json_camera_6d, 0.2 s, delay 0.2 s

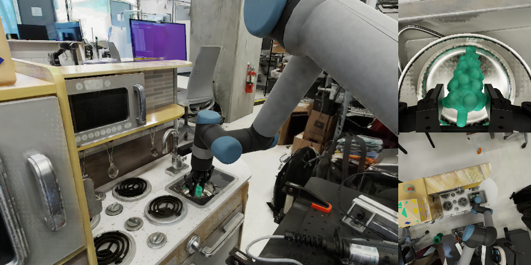R -7 209 858, -13 89 44, 69 -24 69, 40. Camera 496, 3 -93 -36
{"arm": {"position": [-0.007, 0.209, 0.858], "rotation": [-0.716, -0.388, 0.580, 0.686, -0.238, 0.687], "gripper": 0.040}}

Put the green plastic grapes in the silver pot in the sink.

{"arm": {"position": [-0.007, 0.213, 0.861], "rotation": [-0.714, -0.389, 0.581, 0.688, -0.242, 0.684], "gripper": 0.000}}
